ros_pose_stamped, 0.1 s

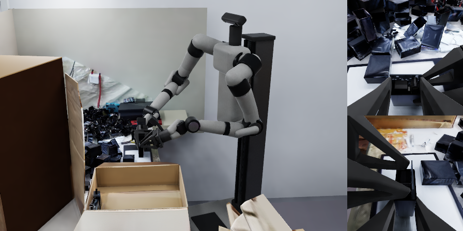R 463 24 38, 29 88 -38, 95 -31 0, 23. L 462 47 69, 88 -31 -37, -33 -94 0, 34. Camera 910 1701 831, -32 -88 -34, -94 34 0
right_pose: {position: {x: 0.4635, y: 0.0239, z: 0.0383}, orientation: {x: -0.670, y: -0.489, z: -0.452, w: 0.327}}
right_gripper: {position: 0.0229}
left_pose: {position: {x: 0.4624, y: 0.0475, z: 0.0687}, orientation: {x: 0.815, y: -0.142, z: 0.554, w: 0.094}}
left_gripper: {position: 0.0340}

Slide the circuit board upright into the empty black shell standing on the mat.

right_pose: {position: {x: 0.4635, y: 0.0237, z: 0.0382}, orientation: {x: -0.670, y: -0.489, z: -0.452, w: 0.327}}
right_gripper: {position: 0.0118}
left_pose: {position: {x: 0.4623, y: 0.0476, z: 0.0684}, orientation: {x: 0.815, y: -0.142, z: 0.555, w: 0.094}}
left_gripper: {position: 0.0238}
